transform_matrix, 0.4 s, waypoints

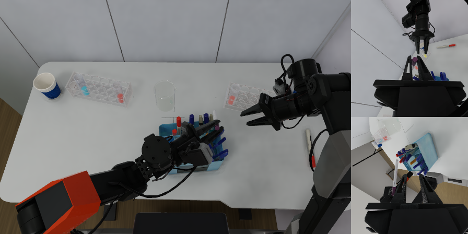R 321 -195 221, 8 71 -70, -45 -60 -66, 29. L 273 -100 277, 55 -83 7, -64 -47 -61, 13. Camera 5 -5 853, 45 1 -89, 1 -100 -1
right matrix: 0.890 -0.449 0.078 0.321 -0.366 -0.603 0.709 -0.195 -0.272 -0.659 -0.701 0.221; gripper: 0.029
left matrix: -0.540 -0.636 0.551 0.273 -0.292 -0.473 -0.831 -0.100 0.789 -0.610 0.070 0.277; gripper: 0.013

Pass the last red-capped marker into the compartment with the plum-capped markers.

right matrix: 0.936 -0.294 0.194 0.319 -0.352 -0.814 0.462 -0.292 0.022 -0.500 -0.866 0.166; gripper: 0.038
left matrix: -0.188 -0.739 0.647 0.308 -0.316 -0.578 -0.752 -0.039 0.930 -0.346 -0.124 0.341; gripper: 0.000
